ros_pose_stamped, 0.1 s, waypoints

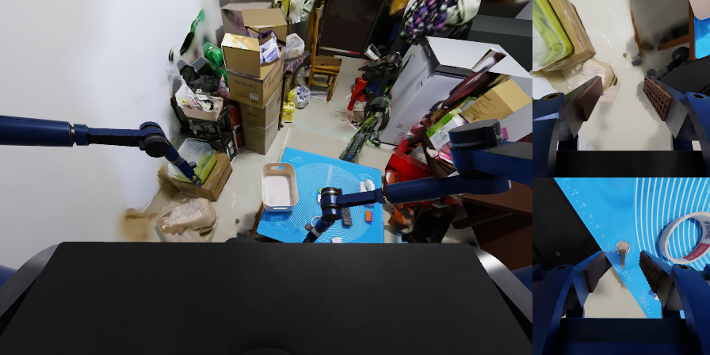R 225 -222 74, 0 0 -100, 68 -73 0, 46. L 448 338 244, 3 -9 -100, -61 -79 5, 54. Base. Camera 22 1 947, 54 0 -84, 0 -100 1
right_pose: {position: {x: 0.2252, y: -0.2224, z: 0.0736}, orientation: {x: -0.930, y: -0.368, z: 0.002, w: 0.001}}
right_gripper: {position: 0.0457}
left_pose: {position: {x: 0.4480, y: 0.3379, z: 0.2440}, orientation: {x: 0.945, y: -0.323, z: 0.028, w: 0.036}}
left_gripper: {position: 0.0540}
base: {forward: 0.0000, left: 0.0000, turn_left: 0.000}

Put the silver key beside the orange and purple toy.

right_pose: {position: {x: 0.2272, y: -0.2224, z: 0.0676}, orientation: {x: -0.930, y: -0.368, z: 0.001, w: 0.002}}
right_gripper: {position: 0.0468}
left_pose: {position: {x: 0.4481, y: 0.3387, z: 0.2449}, orientation: {x: 0.946, y: -0.320, z: 0.027, w: 0.033}}
left_gripper: {position: 0.0556}
